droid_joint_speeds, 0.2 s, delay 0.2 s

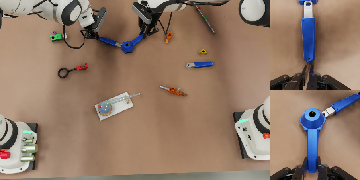R joints 14 51 25 -91 10 137 -102, 505 -68 22, -27 36 -89, 80 59 0, 24. L joints -15 39 -18 -110 1 150 87, 513 180 16, -6 -14 -99, -91 42 0, 11. Camera -185 -6 1067, 34 0 -94, -5 -100 -2

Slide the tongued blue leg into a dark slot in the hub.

[0.00, 0.00, 0.00, 0.00, 0.00, 0.00, 0.00, 1.00, -0.05, 0.01, 0.01, 0.02, 0.00, 0.00, -0.05, 0.89]
